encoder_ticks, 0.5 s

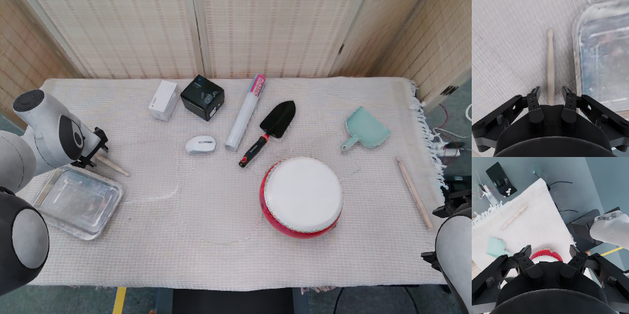R joints -18 -41 -10 -153 -8 112 51, 289 -412 308, -1 -1 -100, -88 48 0, 85. L joints 8 35 8 -112 -9 146 99, 588 425 25, 0 0 -100, -85 53 0, 50. Camera 231 -34 869, 38 1 -93, -1 -100 -1
1847,1581,1933,306,1961,3326,2633,85,2144,2445,2142,769,1950,3715,3178,50

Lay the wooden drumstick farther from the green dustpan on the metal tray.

1847,1581,1933,306,1961,3326,2633,85,2144,2446,2141,771,1950,3716,3178,0
